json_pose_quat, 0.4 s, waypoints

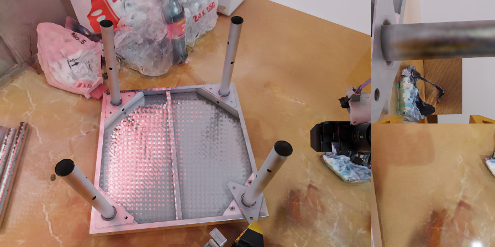R 277 -359 304, 45 0 -89, -1 -100 -1, 94. L 116 -174 128, 91 -40 -1, 0 -3 100, 38. Camera -17 -5 831, 54 0 -84, 0 -100 0
{"right": {"position": [0.277, -0.359, 0.304], "rotation": [0.004, -0.973, 0.008, -0.232], "gripper": 0.094}, "left": {"position": [0.116, -0.174, 0.128], "rotation": [0.583, 0.602, 0.379, 0.393], "gripper": 0.038}}

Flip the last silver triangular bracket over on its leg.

{"right": {"rotation": [0.004, -0.972, 0.007, -0.233]}, "left": {"position": [0.113, -0.172, 0.096], "rotation": [0.582, 0.596, 0.385, 0.396]}}
